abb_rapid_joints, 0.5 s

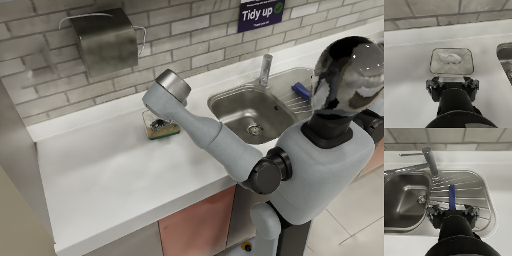R joints -81 -46 0 97 122 -19 -18, 453 -561 104, 48 0 -88, 1 -100 0, 101. L joints 106 55 -40 -105 -149 19 -15, 556 280 66, 45 -5 -89, -11 -99 0, 99. Camera -363 627 1056, 62 -33 -71, -46 -89 1
T_ROB_R: MoveAbsJ [-81.1,-45.9,0.0,97.4,122.1,-19.0,-17.6], vmax, fine, tool0;
T_ROB_R: g_MoveTo 100.9;
T_ROB_L: MoveAbsJ [106.4,55.4,-39.7,-104.7,-149.4,18.7,-14.7], vmax, fine, tool0;
T_ROB_L: g_MoveTo 98.7;

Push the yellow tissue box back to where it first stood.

T_ROB_R: g_MoveTo 101.4;
T_ROB_L: MoveAbsJ [110.8,54.9,-46.8,-103.7,-157.7,14.6,-25.9], vmax, fine, tool0;
T_ROB_L: g_MoveTo 99.1;
